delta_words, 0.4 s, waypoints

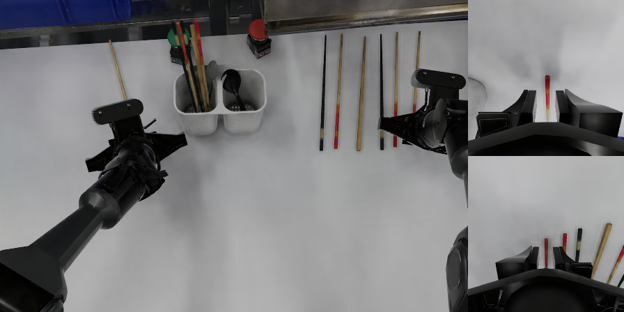R 320 984 361, 4 96 26, -99 -1 16, 20. L -166 982 344, -14 85 50, -96 0 -28, 21. Camera 1019, 0 95 31, 100 0 0

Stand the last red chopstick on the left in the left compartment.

R right 0 tipaway 0 close 1 L left 2 down 28 near 3 ccw 1 open 1
